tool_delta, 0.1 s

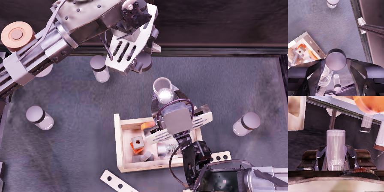R 45 591 241, -30 20 93, -93 18 -33, 36. L -5 538 296, 11 99 5, 42 -9 90, 43. Camera 752, 0 93 36, 100 0 0

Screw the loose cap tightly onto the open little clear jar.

R503508516500500502464 L490489478497498497457
